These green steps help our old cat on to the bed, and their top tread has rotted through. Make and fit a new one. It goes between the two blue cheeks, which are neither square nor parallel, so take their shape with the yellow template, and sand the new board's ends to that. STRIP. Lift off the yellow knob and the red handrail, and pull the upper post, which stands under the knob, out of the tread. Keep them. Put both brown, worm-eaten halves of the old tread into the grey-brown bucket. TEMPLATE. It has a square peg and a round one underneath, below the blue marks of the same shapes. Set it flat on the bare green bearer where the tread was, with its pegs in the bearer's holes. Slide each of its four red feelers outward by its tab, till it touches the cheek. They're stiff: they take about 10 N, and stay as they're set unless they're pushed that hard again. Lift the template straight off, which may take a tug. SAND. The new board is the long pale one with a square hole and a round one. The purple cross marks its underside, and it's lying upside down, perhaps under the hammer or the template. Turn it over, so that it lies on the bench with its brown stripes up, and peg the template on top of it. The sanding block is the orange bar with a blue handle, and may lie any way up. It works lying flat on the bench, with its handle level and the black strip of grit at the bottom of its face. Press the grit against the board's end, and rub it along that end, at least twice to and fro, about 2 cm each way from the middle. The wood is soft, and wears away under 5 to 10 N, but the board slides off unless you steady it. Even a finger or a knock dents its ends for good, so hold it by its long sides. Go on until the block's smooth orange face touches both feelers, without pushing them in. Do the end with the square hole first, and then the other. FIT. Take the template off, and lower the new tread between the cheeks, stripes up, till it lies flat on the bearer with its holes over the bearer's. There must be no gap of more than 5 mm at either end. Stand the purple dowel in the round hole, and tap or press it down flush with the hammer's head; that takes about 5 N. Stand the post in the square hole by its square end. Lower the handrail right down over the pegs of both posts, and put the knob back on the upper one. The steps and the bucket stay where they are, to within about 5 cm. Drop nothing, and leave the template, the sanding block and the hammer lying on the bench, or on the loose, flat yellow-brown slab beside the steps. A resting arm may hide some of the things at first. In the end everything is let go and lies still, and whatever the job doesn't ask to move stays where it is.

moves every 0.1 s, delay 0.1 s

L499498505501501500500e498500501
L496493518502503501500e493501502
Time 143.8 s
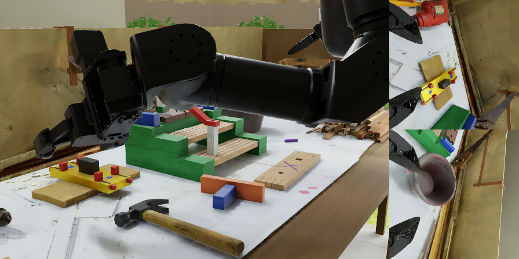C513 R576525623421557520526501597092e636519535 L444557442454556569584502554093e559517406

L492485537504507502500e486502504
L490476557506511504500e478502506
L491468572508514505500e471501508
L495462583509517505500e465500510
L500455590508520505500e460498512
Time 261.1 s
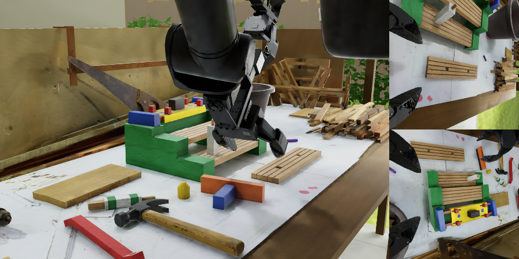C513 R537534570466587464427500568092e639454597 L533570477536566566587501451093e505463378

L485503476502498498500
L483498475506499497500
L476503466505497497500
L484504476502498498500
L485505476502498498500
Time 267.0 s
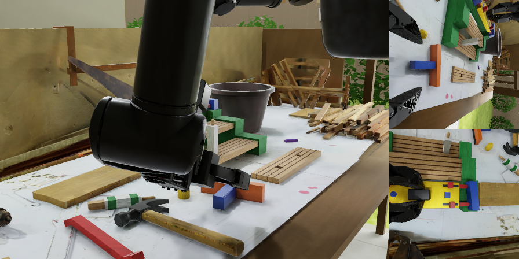C513 R488554544484597479419499558024e575472574 L513573450538547580590500457093e506470379

R500500500500500500486
R500500500500500500486
R500496500
R500491500
R500487500
R500485500
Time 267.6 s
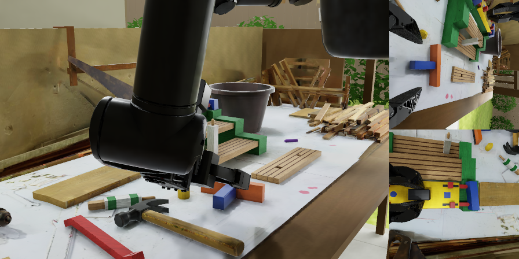C513 R488553544484597480419499559024e575472574 L513573450538547580590500457093e506470379

R499484500
R499484500
R496488501
R496492501
R496495500
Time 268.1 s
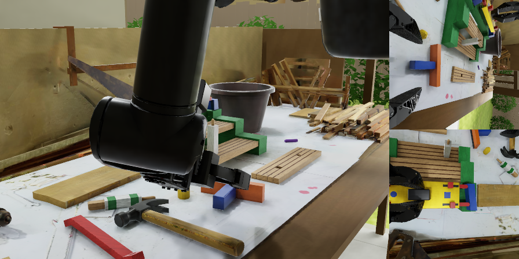C513 R489548544485597479419500559024e574470575 L513573450538547580590500457093e506470379

R496495500
R496495500
R496495501
R497496501
R498497500
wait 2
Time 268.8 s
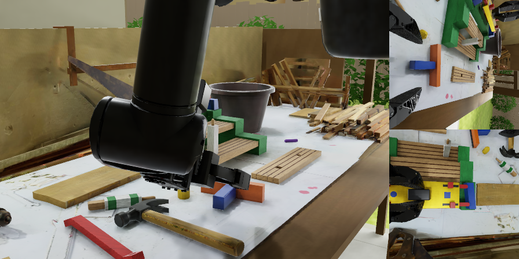C513 R488547545485597479419500559024e575469576 L513573450538547580590500457093e506470379

R500498499e501499501
R502493495499499502490e503496505
R505487490499498504490e508491511
R510482487499497505490e511486515
R517479483499495505490e515483518
R526478481499494505490e519480520
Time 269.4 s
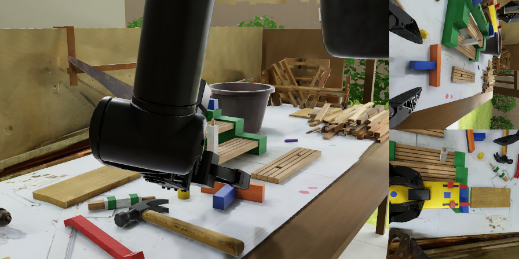C513 R491541540480595477417496556024e578465580 L513573450538547580590500457093e506470379

R535478480499494505490e522478521
R544480480500495503490e524477521
R551484481501495502490e525478518
R555487482501494501490e526479517
R557490485501494500490e526481515
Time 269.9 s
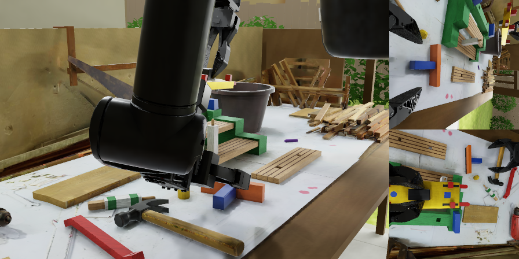C513 R512531529476593473413491548024e589454589 L513573450538547580590500457093e506470379

R554493489502495500490e524483512
R548496493502496500490e520487509
R538498496502497499490e515491506
R523500498e508495503
R509500499e503498501
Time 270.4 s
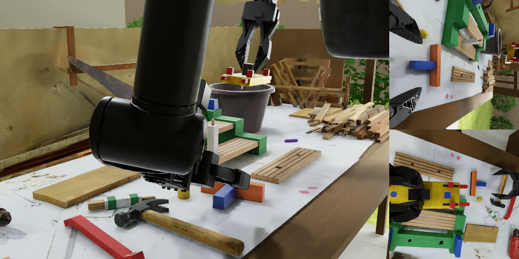C513 R535528524478594474410491542024e599448595 L513573450538547580590500457093e506470379

R502501501
R500501501
R500501501
hold
R501502501
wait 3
